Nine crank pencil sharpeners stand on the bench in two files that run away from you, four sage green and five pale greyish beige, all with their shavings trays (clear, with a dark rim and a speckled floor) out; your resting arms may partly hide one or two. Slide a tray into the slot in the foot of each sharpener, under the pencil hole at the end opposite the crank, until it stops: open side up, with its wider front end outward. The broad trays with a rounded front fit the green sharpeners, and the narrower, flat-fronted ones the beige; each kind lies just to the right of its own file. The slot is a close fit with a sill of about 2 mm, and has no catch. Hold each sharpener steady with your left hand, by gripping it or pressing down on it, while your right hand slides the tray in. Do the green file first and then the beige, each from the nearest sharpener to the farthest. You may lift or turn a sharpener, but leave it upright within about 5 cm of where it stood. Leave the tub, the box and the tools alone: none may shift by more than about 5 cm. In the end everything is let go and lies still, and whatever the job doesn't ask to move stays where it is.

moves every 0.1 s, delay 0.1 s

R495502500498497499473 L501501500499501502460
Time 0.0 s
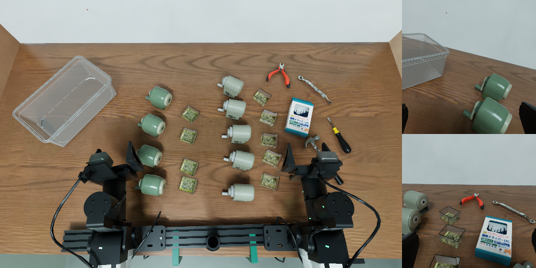C570 R571653295503508600600494497092 L438652295485511598597482517093

R490504500495494498473 L502502500497502504460
R481502500493490497487 L503504499494504508460
R473497500492486497500 L504504499492505511471
R462486500492481495500 L506502499490508514484
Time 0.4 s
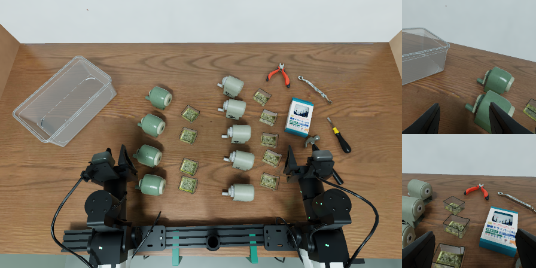C570 R567658295496518598600494505066 L438656295486518597598488516028

R457480499492479495500 L507497498490510516500
R450480499490475494500 L508495496489512518500
R446482498489474493500 L510495496488515519500
R440484496489471492500 L511496494486518519500
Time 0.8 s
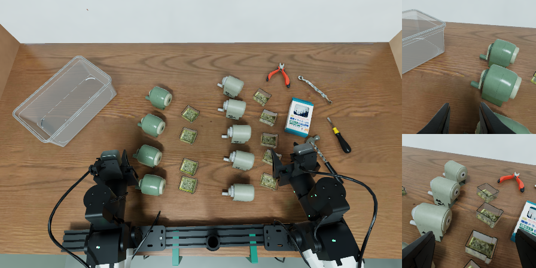C570 R554657294477532592596492527066 L439661293490532594599502510025

R436486494488470492500 L512497493485520519500
R433491492488469492500 L515496491486523518500
R431493490489469491500 L517495490487525517500
R430499486489469491500 L518494489487528514500
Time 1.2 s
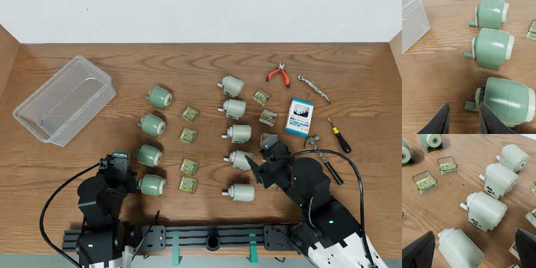C570 R534657292453552572581492558066 L441666289499553585598518490025

R430503483490470491500 L518492488488529512500
R431508481492471492500 L520490487490531509500
R433511479493472493500 L523487487492533506500
R439519477494475494500 L524484489495533502500
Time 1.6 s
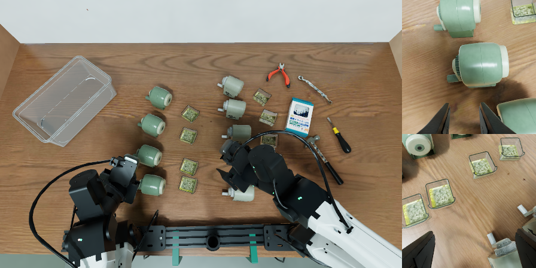C570 R510667284443572540554496584066 L446669280515573566589519458025

R442521476495477495500 L524482490498532499500
R458535472494480493500 L523480492501530496500
R470546469493483492500 L522479494503528493500
R481542475495487494500 L520481497505524491500
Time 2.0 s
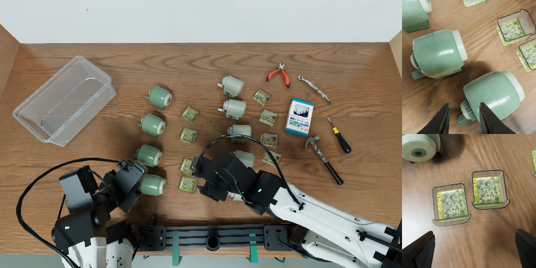C570 R498678276443579523537500593066 L452669275533579552577509437025

R489540478496490495500 L518485499507520490500
R493525487498493498500 L513493502507514491500
R493511494500495501500 L509499503506509492500
R494497500502497504500 L507503503504505494500
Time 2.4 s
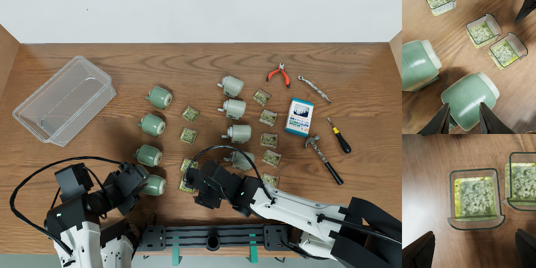C570 R494689271445582515529502596066 L456668272548576544566501425025

R496493501503497505500 L506506501503502495500
R498492501502497505500 L504502502503501496500
R496489502503497506500 L503499502503501497500
R495488503503498505500 L503497503503501497500
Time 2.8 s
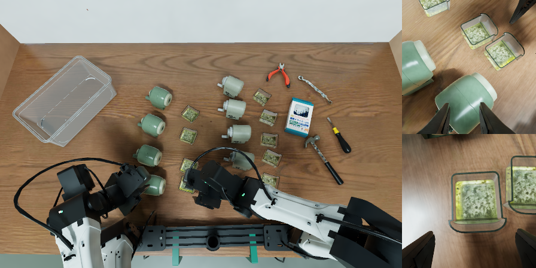C570 R494689271443581516528501596066 L457671272550575543565499424025

R497491503502498504500 L503497503503501497500
R498493503502498503500 L503497503503501497500
R498494502501498503500 L503497503503501497500
R497494501501498503500 L502498502502500498500
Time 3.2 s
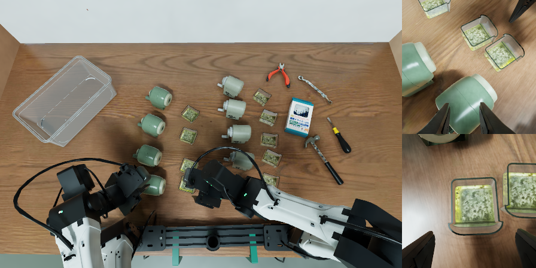C570 R494687271441579516528501596066 L457670272551574544565500424025

R497494501501498503500 L502498502
R497494502502499502500 L501499501
R498495501
R498497501
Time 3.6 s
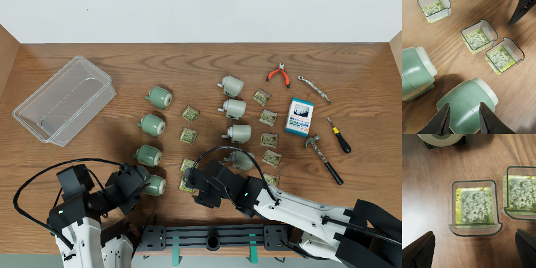C570 R493687271440578516527501596066 L457670273552573544565500424025

R499498501
hold
hold
R499507500499500499500 L500504502
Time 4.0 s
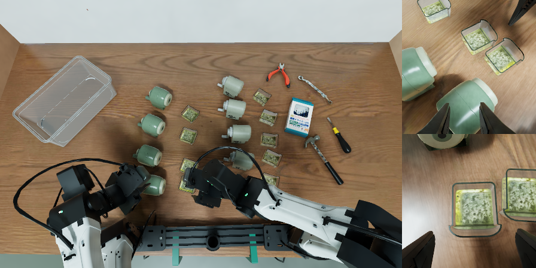C570 R493686271440578517527500596066 L457670273552573544565500424025

R499515500497501498500 L501507504
R497522498497500498500 L501514503
R497527494496499497500 L502520500
R499529495497500496500 L502521497
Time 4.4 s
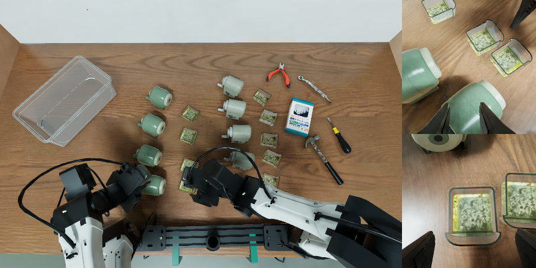C570 R491688273439577517527500596066 L457672275551572547565502424025

R502530497497501496500 L502518496497501499500
R504526496498501496500 L501510497
R506523496498501496500 L501505498
R506516497498501497500 L500502500
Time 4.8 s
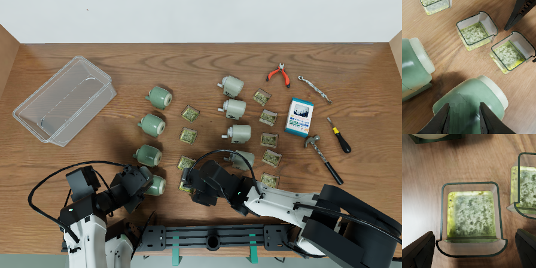C570 R491694273439577517527500596066 L458677274552572545566500425025

R505511498498501497500
R503506498498501498479
R501503498499500499479
R500500498499500500490
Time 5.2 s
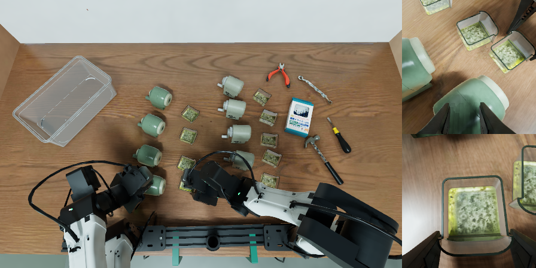C570 R491696273439578517527500596055 L458677274552572545566499425025

R500498499499500500492
R495491500500502501492 L500502500
R489483501500504502492 L500504500
R493486495499507502490 L499508496498500502500
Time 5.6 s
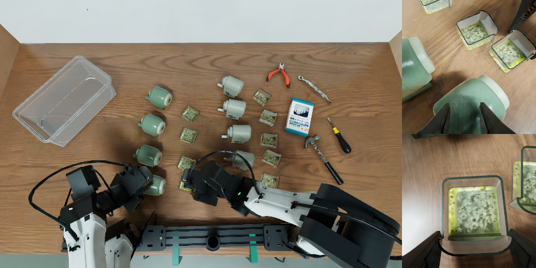C570 R491695272439578517527500596054 L458678274552572545565500424025

R496490489498510501490 L497511494496499504500
R495500485498511501490 L495514492494499505500
R496511484498510500490 L493517489492498507500
R490508491499507500490 L492520487491498508500
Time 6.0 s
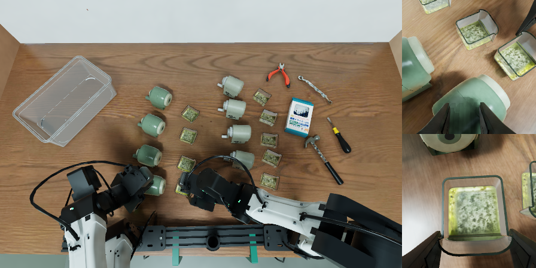C570 R488691268437575519531501595054 L458678274553572545565500424025

R484503498500504499490 L491522486490498508500
R488503501500504498490 L491522486490498508500
R491502502499504497490 L492521486490498508500
R496504502499504497490 L491521486490498508500
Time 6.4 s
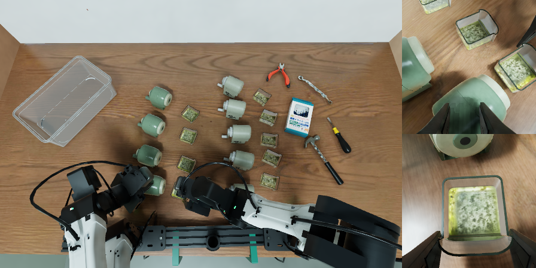C570 R485692266438576520533501595054 L458678274553572545565500424025

R497504502499504498490 L491521486490497508500
R495502502500503499490 L491521486490498508500
R495502502 L491521486490498508500
R495502501 L491521486490498508500
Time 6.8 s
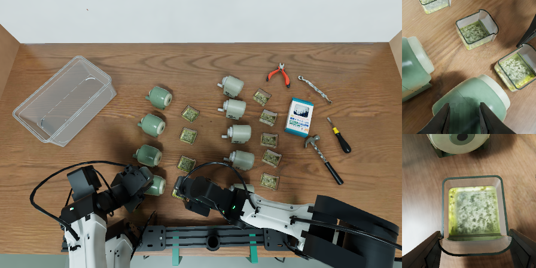C570 R486693266439576521534501594054 L458678274553572545565500424025

R495501501 L491521486490498508500
R496500502 L491521486490498508500
R497499502 L491521486490498508500
L491521486490498508500
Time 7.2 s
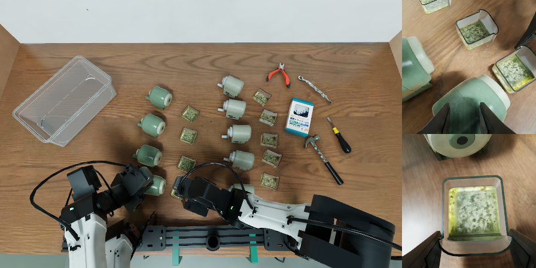C570 R484693267439576522535501594054 L458678274553572545565500424025

L491521486490498508500
L491521486490498508500
L491521486490498508500
L491521486490498508500
R497501500 L491521486490498508500
R494501501 L491521486490498508500
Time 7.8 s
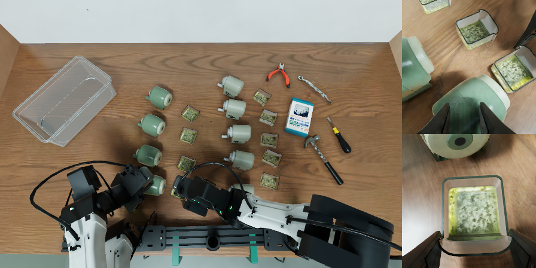C570 R484693267440577522536501593054 L458678274553572545565500424025

R492502501 L491521486490498508500
R492501502499501501490 L491521486490498508500
R492501502 L491521486490498508500
R491501502 L492521486490498508500
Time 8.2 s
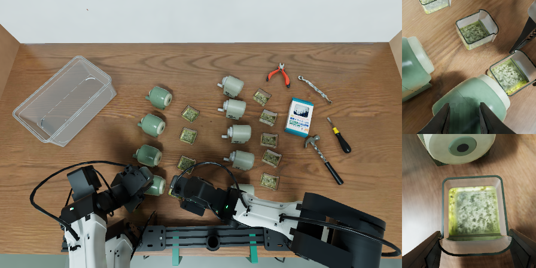C570 R482694267440577522536502593054 L458678274553572545565500424025

R492500502 L492521486490498508500
R492501501 L491521486490497508500
R491501502500501500490 L491521486490497508500
R491501501 L491521486490497508500
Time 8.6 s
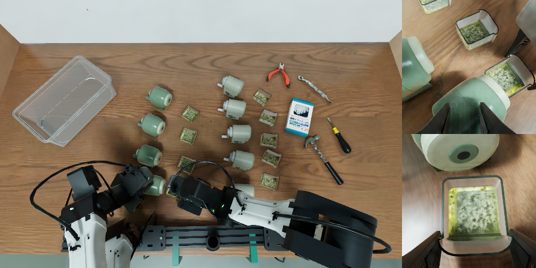C570 R479695267441578521536502593054 L458678274553572545565500424025

R492497502 L491521486490497508500
R494496502501500501490 L491521486490497508500
R493494503 L491521486490497508500
R491493503501500503490 L491521486490498508500
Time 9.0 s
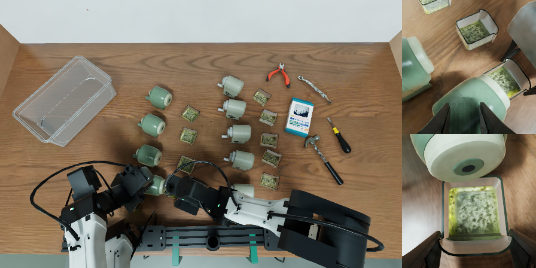C570 R478695268441578521536502593054 L458678274552572545565500424025

R491491504501500503490 L491521486490498508500
R489491504502500504490 L491521486490498508500
R487490504502500504490 L491521486490497508500
R488490504502500504490 L491521486490497508500
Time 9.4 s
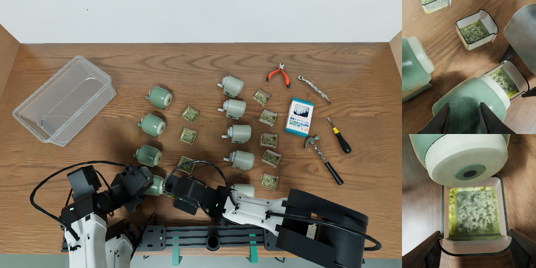C570 R477695268441578521536502593054 L458678274552572545565500424025

R487491504501500503490 L491521486490498508500
R487492504501500503490 L491521486490497508500
R488493501501498503490 L491521486490498508500
R491495497500496503490 L491521486490497508500
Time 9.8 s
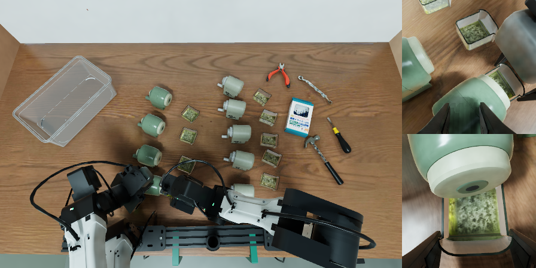C570 R475695268441578521536502593054 L458678274552572545565500424025

R493496494499495502490 L491521486490498508500
R493497493499494502490 L491521486490498508500
R493498491499493502490 L491521486490497508500
R494499489499491502490 L491521486490497508500
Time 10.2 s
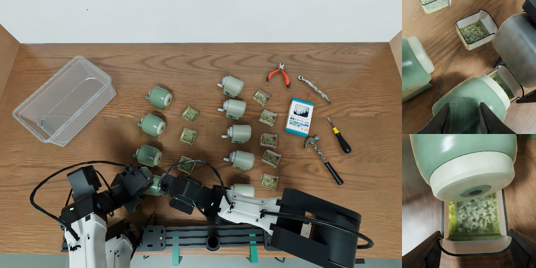C570 R474695268441578521536502593054 L458678274552572545565500424025

R495499490499492501490 L491521486490497508500
R495499493499490501490 L491521486490497508500
R495500495499489501490 L491521486490497508500
R495500495499489502490 L491521486490497508500
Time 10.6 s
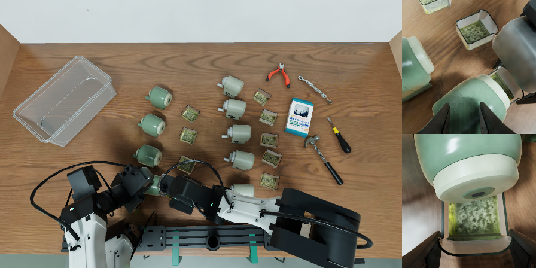C570 R473695268441578520533501594054 L458678274552572545565500424025

R496500496499488501490 L491521486490497508500
R496500498499486501490 L491521486490497508500
R496500498499486501490 L491521486490497508500
R496500499499487501490 L491521486490498508500
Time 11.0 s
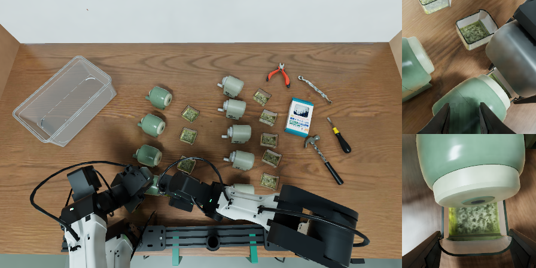C570 R472695269439578516526500597054 L458678274552572545565500424025

R497500501499490501490 L491521486490498508500
R497500502499492501490 L491521486490497508500
R499500501499494501490 L491521486490497508500
R497500500499495501490 L491521486490498508500
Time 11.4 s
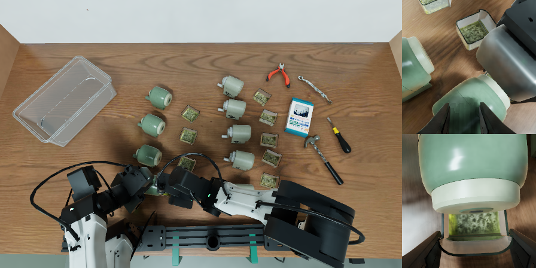C570 R471695270439578513520500598054 L458678274552572545565500424025

R495500499499497501490 L491521486490497508500
R495500498499497501490 L491521486490497508500
R495500498499497501514 L491521486490497508500
R494500499499497501511 L491521486490497508500
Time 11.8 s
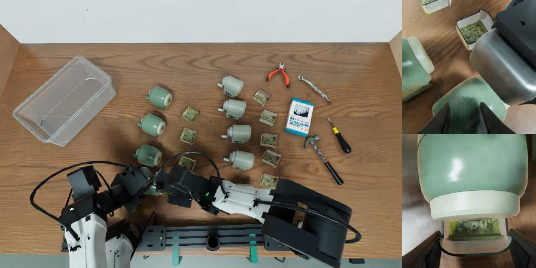C570 R470695270438578512519500598057 L458678274552572545565500424025

R498499499499497502507 L491521486490498508500
R504500498499497503500 L491521486490498508500
R508500498500498504500 L491521486490497508500
R512501496500498504500 L491521486490497508500
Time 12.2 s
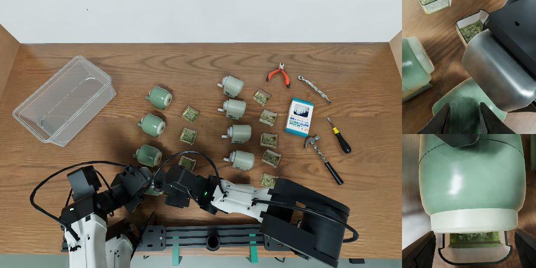C570 R468694271436576512519500598065 L458678274552572545565500424025

R517502496500498503500 L491521486490497508500
R516498497500498505500 L491521486490498508500
R515494499500498506500 L491521486490498508500
R513494499500498505500 L491521486490497508500
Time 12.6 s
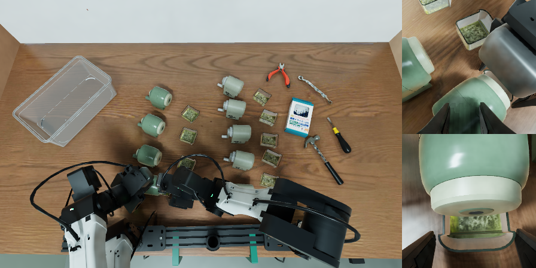C570 R471696270433574513519500598065 L458678274552572545565500424025

R513496497501498505500 L491521486490497508500
R514497496501497506500 L491521486490498508500
R516498496501497506500 L491521486490498508500
R516498496501497505500 L491521486490497508500
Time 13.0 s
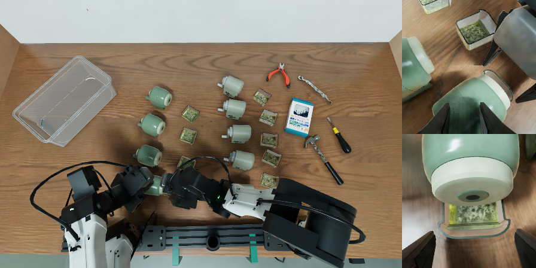C570 R473695270430570514519500598065 L458678274552572545565500424025

R515498495501497505500 L491521486490497508500
R512497496501497504500 L491521486490497508500
R510498497500498502472 L491521486490497508500
R507498498500499501472 L491521486490498508500
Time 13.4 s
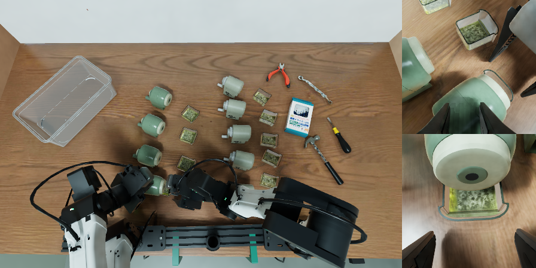C570 R476696269427567514519500598050 L458678274552572545565500424025

R503498499500499501486 L491521486490497508500
R500499499 L491521486490497508500
R497499500 L491521486490497508500
R495500501 L491521486490497508500
R493501502 L491521486490497508500
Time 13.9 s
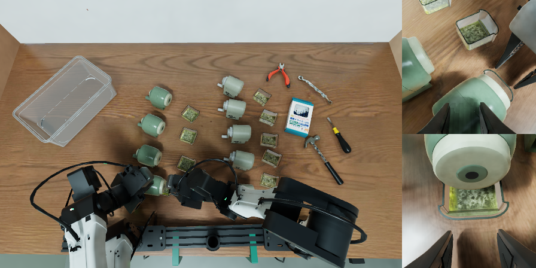C570 R476696270427567514519500598037 L458678274552572545565500424025

R492502501500499500500 L491521486490497508500
R492501500 L491521486490497508500
R491501500 L491521486490497508500
R493502500 L491521486490497508500
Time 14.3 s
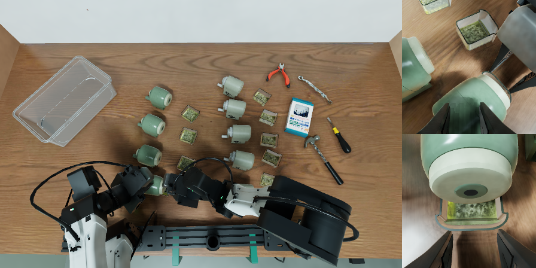C570 R472696270426566513518500598037 L458678274552572545565500424025

R493503500 L491521486490497508500
R493502500 L491521486490497508500
R493502501 L491521486490497508500
R493502500 L491521486490497508500
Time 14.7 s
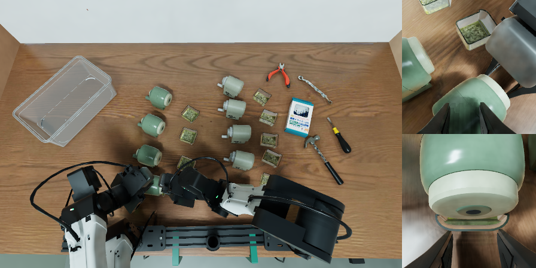C570 R470696271426566513518500598037 L458678274552572545565500424025

R493502500 L491521486490497507500
R495502500 L491521486490497508500
R495501500 L491521486490498508500
R495500501 L491521486490497508500
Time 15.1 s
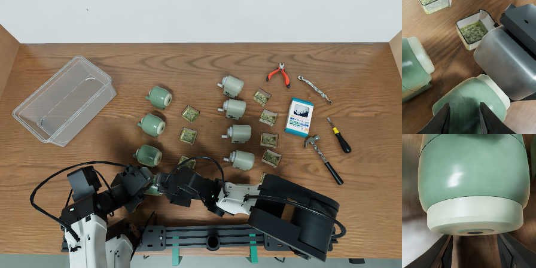C570 R467696271426566513518500598037 L458678274552572545565500424025

R496500500 L491521486490497508500
R494499501 L491521486490497507500
R492497501 L491521486490497507500
R490495502 L491521486490498508500
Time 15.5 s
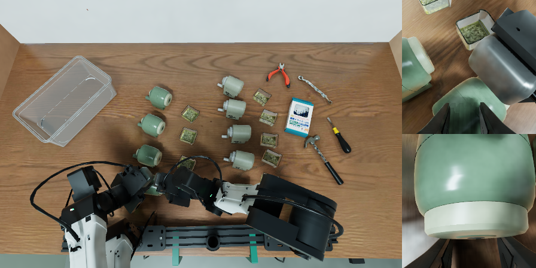C570 R467697271428568512518501598037 L458678274552572545565500424025

R489492502501499503500 L492521486490498508500
R500500500500500500500 L491521486490497508500
L491521486490497507500
L491521486490497507500
